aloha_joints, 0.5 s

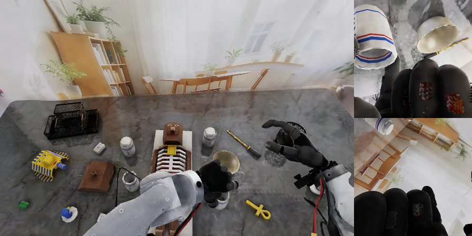R joints -108 -55 99 -96 1 -26 11, 437 -269 229, 24 97 7, -97 23 13, 58, tips -34 -112 221, -17 -182 209, -6 -114 116, 1 -118 100, 4 -112 83. L joints 78 -78 -40 -99 90 -19 -24, 336 -141 95, -20 -23 -95, 73 -68 2, 43, tips -24 138 200, -14 188 192, -14 134 98, -5 130 90, 3 129 80. Camera 98 -12 714, 66 -1 -75, -1 -100 0
[1.361, -1.364, -0.697, -1.725, 1.568, -0.336, -0.417, 0.47, -0.024, 0.138, 0.200, -0.014, 0.188, 0.192, -0.014, 0.134, 0.098, -0.005, 0.130, 0.090, 0.003, 0.129, 0.080, -1.882, -0.956, 1.725, -1.668, 0.021, -0.458, 0.197, 0.61, -0.034, -0.112, 0.221, -0.017, -0.182, 0.209, -0.006, -0.114, 0.116, 0.001, -0.118, 0.100, 0.004, -0.112, 0.083]

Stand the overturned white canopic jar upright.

[1.356, -1.373, -0.663, -1.677, 1.616, -0.318, -0.385, 0.24, -0.025, 0.138, 0.200, -0.014, 0.188, 0.192, -0.013, 0.134, 0.098, -0.005, 0.130, 0.090, 0.003, 0.129, 0.080, -1.882, -0.956, 1.725, -1.668, 0.021, -0.458, 0.197, 0.63, -0.034, -0.112, 0.221, -0.017, -0.182, 0.209, -0.006, -0.114, 0.116, 0.001, -0.118, 0.100, 0.004, -0.112, 0.083]
